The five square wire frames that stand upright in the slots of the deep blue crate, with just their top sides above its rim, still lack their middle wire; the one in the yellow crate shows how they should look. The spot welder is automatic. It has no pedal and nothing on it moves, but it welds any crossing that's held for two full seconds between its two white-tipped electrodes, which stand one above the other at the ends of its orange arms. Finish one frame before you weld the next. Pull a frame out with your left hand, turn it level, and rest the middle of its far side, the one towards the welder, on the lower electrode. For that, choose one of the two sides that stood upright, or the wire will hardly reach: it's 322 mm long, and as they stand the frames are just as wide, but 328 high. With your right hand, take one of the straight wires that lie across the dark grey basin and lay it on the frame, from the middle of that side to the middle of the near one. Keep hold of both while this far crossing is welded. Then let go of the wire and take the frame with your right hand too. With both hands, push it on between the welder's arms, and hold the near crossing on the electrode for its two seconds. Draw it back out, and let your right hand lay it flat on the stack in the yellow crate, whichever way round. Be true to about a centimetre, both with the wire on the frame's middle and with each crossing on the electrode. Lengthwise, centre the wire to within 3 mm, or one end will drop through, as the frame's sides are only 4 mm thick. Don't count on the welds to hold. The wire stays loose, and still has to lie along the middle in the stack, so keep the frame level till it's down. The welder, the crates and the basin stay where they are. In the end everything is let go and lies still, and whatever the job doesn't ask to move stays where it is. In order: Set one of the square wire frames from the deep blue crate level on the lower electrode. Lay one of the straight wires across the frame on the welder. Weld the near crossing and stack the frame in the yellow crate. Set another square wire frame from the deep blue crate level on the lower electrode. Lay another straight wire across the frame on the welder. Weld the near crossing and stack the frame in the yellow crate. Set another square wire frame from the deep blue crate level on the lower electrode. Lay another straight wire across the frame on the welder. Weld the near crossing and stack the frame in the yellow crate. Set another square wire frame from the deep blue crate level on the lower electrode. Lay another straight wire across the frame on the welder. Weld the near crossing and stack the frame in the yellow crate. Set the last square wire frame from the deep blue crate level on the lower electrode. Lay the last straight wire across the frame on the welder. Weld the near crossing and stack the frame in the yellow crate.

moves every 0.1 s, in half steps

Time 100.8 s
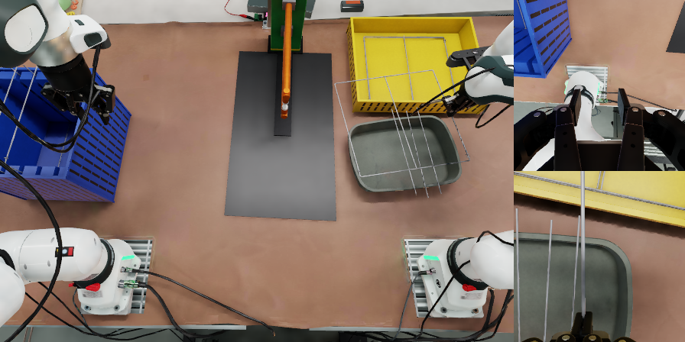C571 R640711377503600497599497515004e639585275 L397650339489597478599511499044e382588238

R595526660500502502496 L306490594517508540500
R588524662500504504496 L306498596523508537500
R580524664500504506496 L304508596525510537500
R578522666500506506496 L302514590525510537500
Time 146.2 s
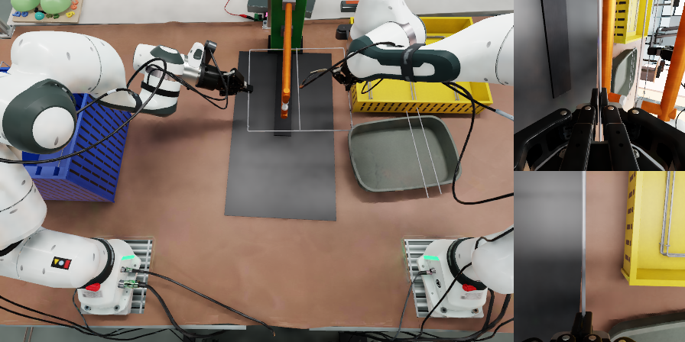C571 R563715399503600499600497500004e619597307 L485715400588547499547412501006e390605319

R450498329502504510496 L518468336506504498494
R454496331502506510496 L513468340506504498494
R456496335502506510496 L511470342506504498494
R460496337502506508496 L507470346506504498494
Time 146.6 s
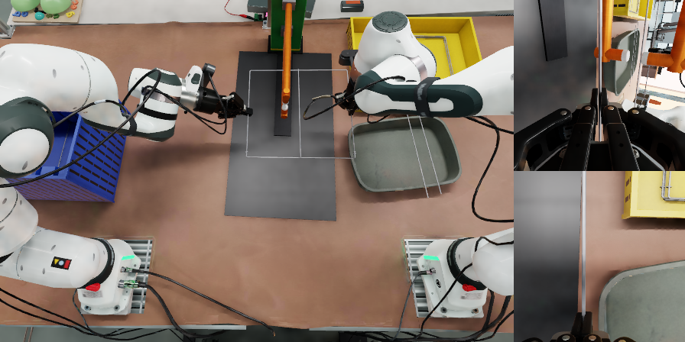C571 R563714376503600499600497498004e622589291 L485715378588547499547412501006e389596307

R463494347502504508496 L505470356506504498494
R465492355502504508496 L503472362506504498493
R467492371502504508496 L501472378506502498493
R470492385502504508496 L498472390506502498493
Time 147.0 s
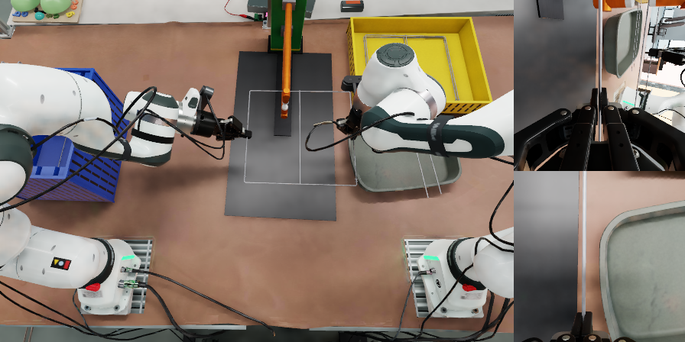C571 R562713355503600499600497497004e626585276 L484714358588548497548412501006e389591296

R472492395502504506496 L496472400508502498493
R474492401502504506496 L494472408508502498494
R476490405502504506496 L494474410508500496494
R480490408502504506496 L492474410506500496494
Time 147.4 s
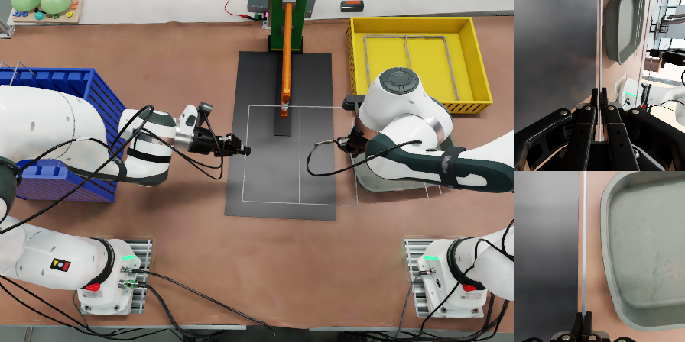C571 R562713341503600500600497496004e630584266 L484714344588548497548412500006e389587286

R484490418 L492474420506500496494
R488490428 L492474430508500496494
R491492448 L491476450508500496494
R493492462 L493478464508500496494
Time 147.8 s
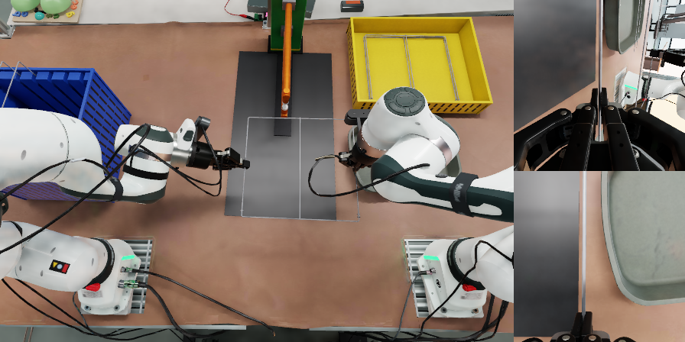C571 R561712331502600501600498496004e634584258 L483713334588548497548412500006e388585278

R494496478 L492480482508500496494
R494498488 L492482492508500496494
R494500492 L492484496506500496494
R494502494 L492486498506500498494
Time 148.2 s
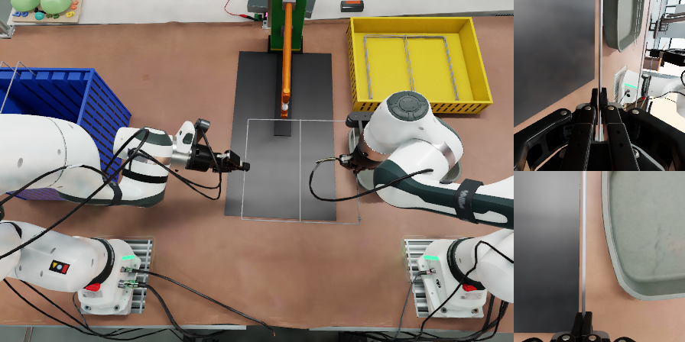C571 R561711329501600501600499496004e635585255 L483712332588548497548412500006e388585276

R494502494 L492486498506500498494
R494502494 L492486498506500498494
R494500494 L492486500506500498494
R496500496 L494486500506500498494
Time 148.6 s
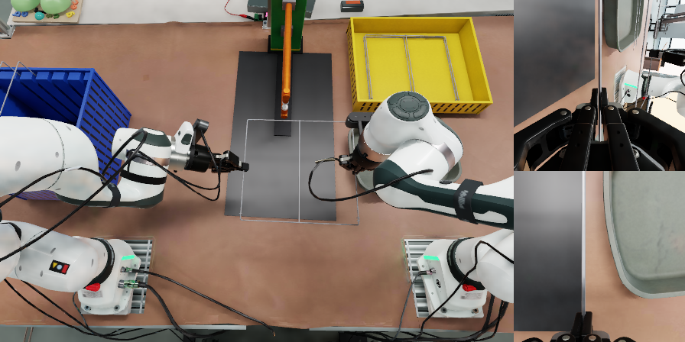C571 R561711329500600501600500495004e635585255 L483711332588548498548412499006e387585274

L498488502
L500492502
R504502500 L502496502
R504502500
